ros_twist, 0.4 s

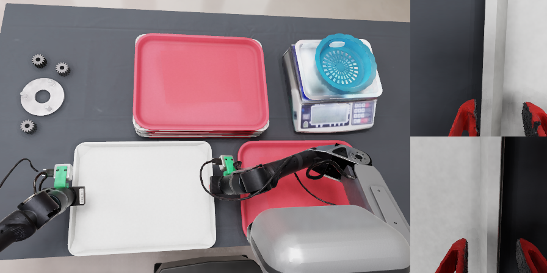R 278 43 60, 7 27 -96, -2 -96 -27, 24. L 288 479 58, 27 -1 -96, -1 -100 1, 24. Camera 183 206 1010, 27 -14 -95, -7 -99 13

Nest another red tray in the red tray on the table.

right_twist: {linear: {x: 0.047, y: -0.027, z: 0.024}, angular: {x: -0.02, y: -0.03, z: -0.01}}
right_gripper: {position: 0.025}
left_twist: {linear: {x: 0.052, y: -0.034, z: 0.013}, angular: {x: -0.07, y: 0.00, z: -0.02}}
left_gripper: {position: 0.025}
